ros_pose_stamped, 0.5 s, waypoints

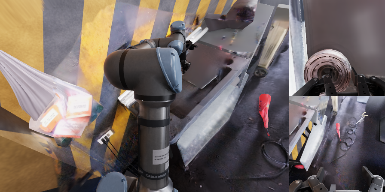R 376 -311 396, 46 -2 -89, 1 -100 3, 88. L 754 319 31, 0 -1 -100, -26 -97 1, 44. Camera 72 8 736, 44 48 -76, 49 -84 -24
right_pose: {position: {x: 0.3763, y: -0.3112, z: 0.3960}, orientation: {x: 0.971, y: 0.009, z: 0.238, w: 0.012}}
right_gripper: {position: 0.0875}
left_pose: {position: {x: 0.7538, y: 0.3194, z: 0.0308}, orientation: {x: 0.991, y: -0.131, z: -0.002, w: 0.003}}
left_gripper: {position: 0.0436}

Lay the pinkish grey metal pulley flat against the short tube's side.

right_gripper: {position: 0.0876}
left_pose: {position: {x: 0.7551, y: 0.3257, z: 0.0300}, orientation: {x: 0.991, y: -0.131, z: -0.001, w: 0.003}}
left_gripper: {position: 0.0040}
